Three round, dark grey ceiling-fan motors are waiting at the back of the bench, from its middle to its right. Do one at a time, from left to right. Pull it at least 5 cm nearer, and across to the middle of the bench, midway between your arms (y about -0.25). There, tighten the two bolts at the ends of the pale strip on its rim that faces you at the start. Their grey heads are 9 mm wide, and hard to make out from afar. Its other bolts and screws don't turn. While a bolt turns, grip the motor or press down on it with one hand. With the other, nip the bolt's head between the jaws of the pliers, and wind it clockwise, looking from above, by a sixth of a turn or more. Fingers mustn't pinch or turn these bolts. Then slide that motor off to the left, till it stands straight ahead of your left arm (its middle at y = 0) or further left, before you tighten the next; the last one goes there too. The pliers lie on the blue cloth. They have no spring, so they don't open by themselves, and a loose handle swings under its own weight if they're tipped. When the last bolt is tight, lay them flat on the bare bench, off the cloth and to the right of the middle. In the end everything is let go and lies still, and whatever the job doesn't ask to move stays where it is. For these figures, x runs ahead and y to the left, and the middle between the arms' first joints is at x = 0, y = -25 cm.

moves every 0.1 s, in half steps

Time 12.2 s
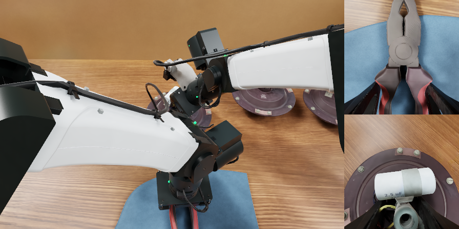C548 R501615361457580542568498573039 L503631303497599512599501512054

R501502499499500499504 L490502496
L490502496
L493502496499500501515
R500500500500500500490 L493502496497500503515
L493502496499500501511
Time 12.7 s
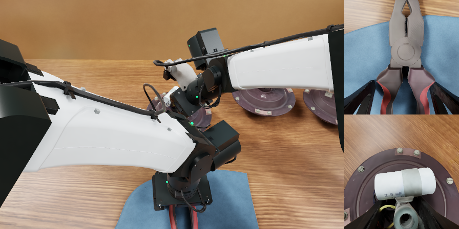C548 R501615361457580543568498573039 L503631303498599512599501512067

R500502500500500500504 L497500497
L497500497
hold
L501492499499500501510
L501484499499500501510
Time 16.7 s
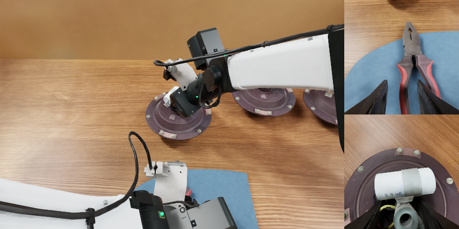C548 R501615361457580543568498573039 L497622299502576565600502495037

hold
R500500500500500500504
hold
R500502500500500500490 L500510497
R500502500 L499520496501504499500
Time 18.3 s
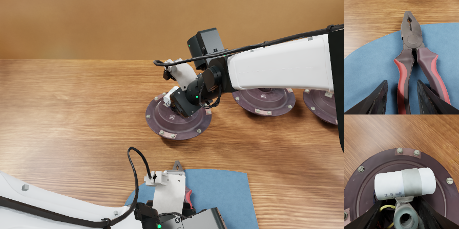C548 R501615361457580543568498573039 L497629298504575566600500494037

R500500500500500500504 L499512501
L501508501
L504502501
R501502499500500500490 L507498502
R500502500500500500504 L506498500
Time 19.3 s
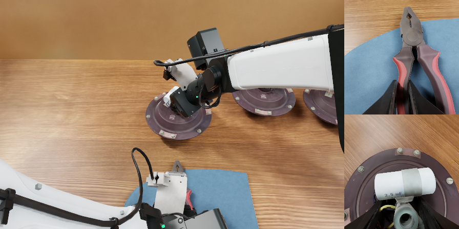C548 R501615361457580543568498573039 L497630298503576565600502493015

L500500500500500500486
L500500500500500500485
L500500500500500500485
R500502500500500500490 L500490500517500506490
L500478497531500512490
R501502499500500500504 L499474499536500515490
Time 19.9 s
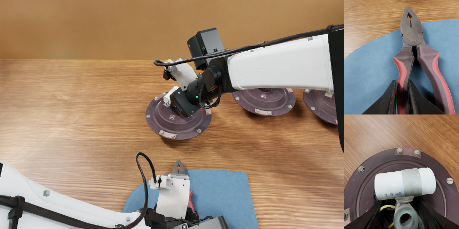C548 R501615361457580543568498573039 L498629297502572570600505492016

L496474501535500513490
L487478507524510513490
R501502499499500499490 L480482511515520516490
L471484514509530521490
R500500500500500500504 L464484512505536526490
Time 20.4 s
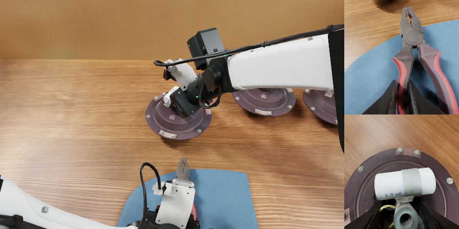C548 R501615361457580543568498573039 L498627298506566575598512482016

L464486515504536527490
L469488514501534527490
L472490511501530524490
L474494508501528521490
R501502499500500500490 L479496507503520517490
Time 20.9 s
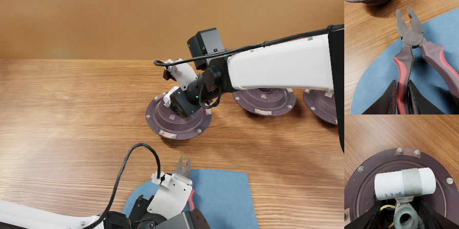C548 R501615361457580543568498573039 L495626300513569572590521463016

L479498504503516514490
R500500500500500500504 L480498502504510510490
L479500501503506509490
L480500500504502507490
L480500500503500506490
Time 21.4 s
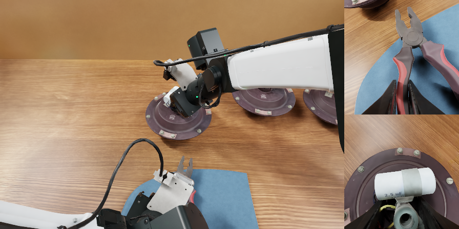C548 R501615361457580543568498573039 L495625300515569571588524458016

R500502500500500500490 L480500500503500506490
R500500500 L483502500
R501502499500500500504 L486502500
L490502501
L490502501
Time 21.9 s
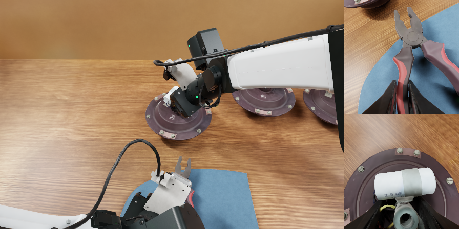C548 R501615361457580543568498573039 L493625300515569571587524458016

R501502499499500499490 L493502501
L493502501
R500500500500500500504 L493502501
L493502501
L493502501
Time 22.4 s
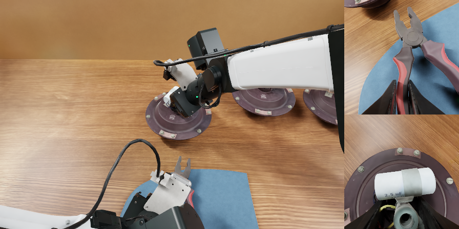C548 R501615361457580543568498573039 L493625300515569571587525458016

L493502501
R500500500500500500490 L497496506496504476490
L500488508491508447490
R500500500500500500504 L507472507488510445490
L534452503487514446490
L558444500491514453490
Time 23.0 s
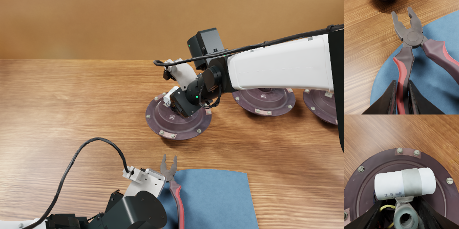C548 R501615361457580543568498573039 L486626302525568569590509458016

R500500500500500500490 L562446501495512460490
R500502500500500500504 L557452498499508470490
L551450498502506476490
L551442501503502477490
R501502499499500499490 L555430505507498479490
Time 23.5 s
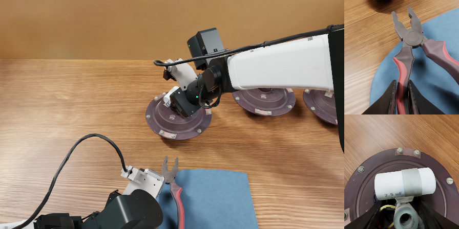C548 R501615361457580543568498573039 L485625300526570567589510455016

L563424511509486478490
R500500500500500500504 L575416520512474472490
L577418528511458468490
L573430533509444469490
R500502500500500500490 L569448534512442466490
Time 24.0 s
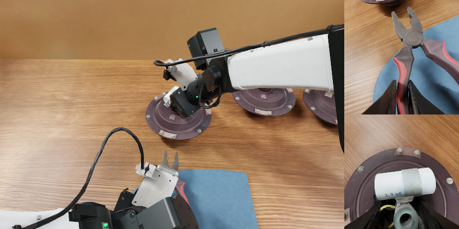C548 R501615361457580543568498573039 L489621301507570571593521470016

L570458535518442464490
R501500499500500500504 L560472531520454464490
L556484527523462464490
L551486521522476465490
R500502500499500499490 L551486518520484466490
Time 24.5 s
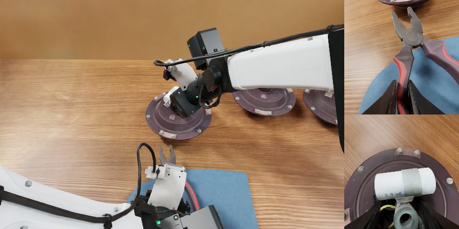C548 R501615361457580543568498573039 L491624304493563577597521492016

L549476514516490468490
R500500500500500500504 L542474509512492472490
L541474508508494473490
L541474505508494473490
L541476505506494475490
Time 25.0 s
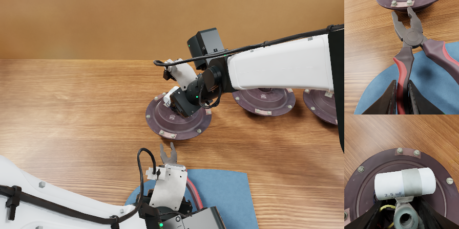C548 R501615361457580543568498573039 L492624305493560579598519494016

R500502500500500500490 L541476505506494475490
L539476506506496477490
R501500499500500500504 L531480506505496482490
L515488505502498490490
L506496500
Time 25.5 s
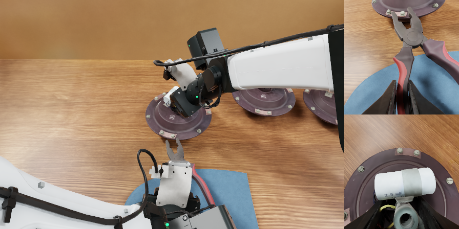C548 R501615361457580543568498573039 L497621306497559581599509497016

hold
R501502499499500499490
R500502500499500499504
hold
L503500506
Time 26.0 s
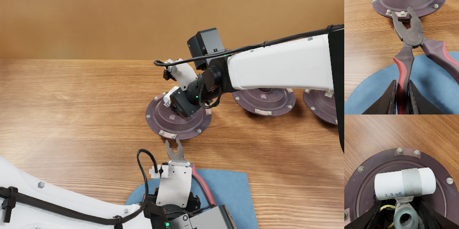C548 R501615361457580543568498573039 L497621306497559581600509497016

R500500500500500500490 L501504510500504500490
L500508523500506503490
R500500500500500500504 L491518528497508508490
L480528525494508514490
L474536516493508518490
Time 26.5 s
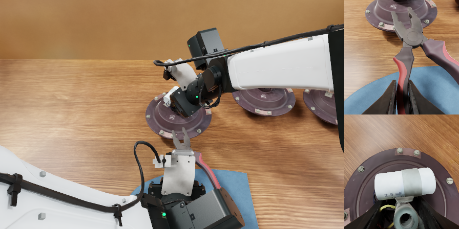C548 R501615361457580543568498573039 L501619311502555583600502496016

L474538502491508520490
L475534497491506517490
R500500500500500500490 L477530494493506513490
L476528495491504511490
R500500500500500500504 L475528494491502511490
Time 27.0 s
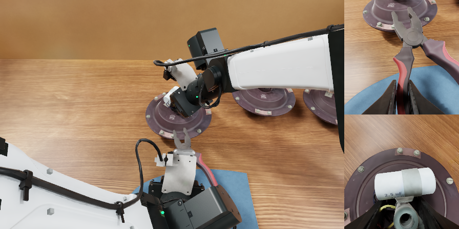C548 R501615361457580543568498573039 L500620312503556583600505493016

L475528494491502511490
L480524494494502508490
R500500500500500500490 L487516496496502507490
L494508497
R500502500500500500504
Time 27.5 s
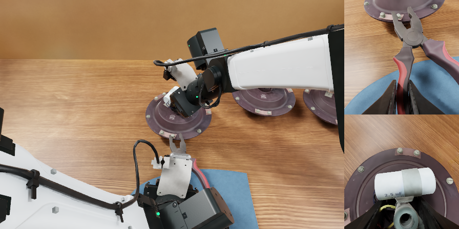C548 R501615361457580543568498573039 L498623311501559581599510492016

hold
hold
R500502500500500500490 L499500501
L497502503
R501500499500500500504 L496506507
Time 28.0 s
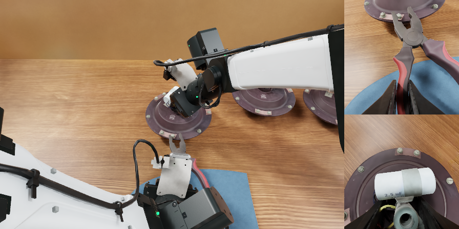C548 R501615361457580543568498573039 L497624311501559581599510492016

L493508510
L494508508
L497506506500500500490
R500502500500500500490 L500504503
hold
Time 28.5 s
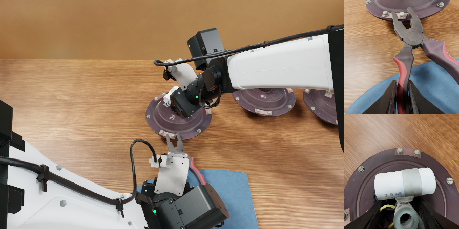C548 R501615361457580543568498573039 L496625313500559581599510493016

R501502499500500500504
hold
hold
hold
hold
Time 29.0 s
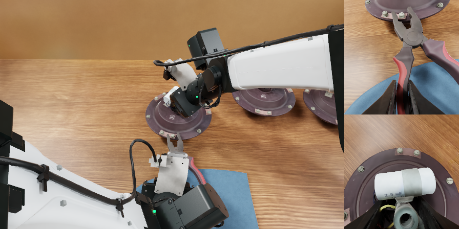C548 R501615361457580543568498573039 L496625313500559581599510493016

R500500500500500500490
L500500500500500500521
R500500500500500500504 L500500500500500500521
L500502500499500501517
L500504497
